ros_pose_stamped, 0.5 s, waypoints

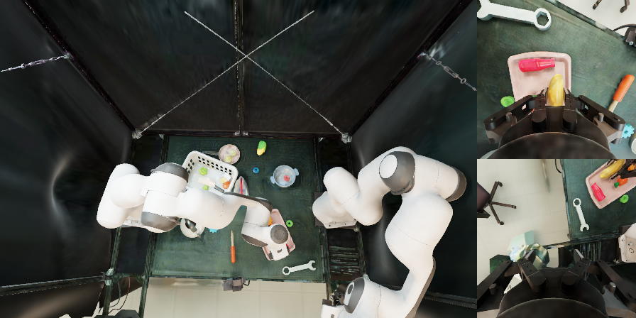R -421 -372 221, 0 0 -100, 98 -20 0, 85. L -152 -157 48, 0 2 -100, -35 94 2, 32. Camera -232 -28 1377, 35 1 -94, 0 -100 -1
right_pose: {position: {x: -0.4207, y: -0.3722, z: 0.2207}, orientation: {x: 0.773, y: 0.634, z: 0.002, w: 0.002}}
right_gripper: {position: 0.0849}
left_pose: {position: {x: -0.1517, y: -0.1567, z: 0.0476}, orientation: {x: -0.179, y: 0.984, z: 0.010, w: 0.000}}
left_gripper: {position: 0.0323}

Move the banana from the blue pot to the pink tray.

right_pose: {position: {x: -0.4207, y: -0.3721, z: 0.2208}, orientation: {x: 0.773, y: 0.634, z: 0.002, w: 0.002}}
left_pose: {position: {x: -0.1522, y: -0.1617, z: 0.0439}, orientation: {x: -0.180, y: 0.984, z: 0.003, w: 0.002}}
left_gripper: {position: 0.0001}
